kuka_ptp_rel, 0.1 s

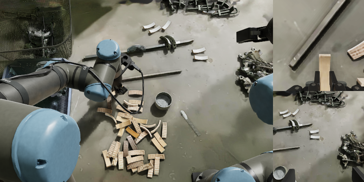R joints -73 -54 -111 -79 82 14, 372 -370 421, 48 -1 -88, 1 -100 2, 88. L joints -105 -105 -123 -42 91 28, 419 53 20, 0 -1 -100, -69 -72 0, 18. Camera -17 -29 950, 42 -1 -91, -4 -100 -1

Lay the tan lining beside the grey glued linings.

L: PTP_REL {A1 -0.02, A2 0.68, A3 0.38, A4 -1.05, A5 0.00, A6 -0.02}
L: GRIP(0.0)
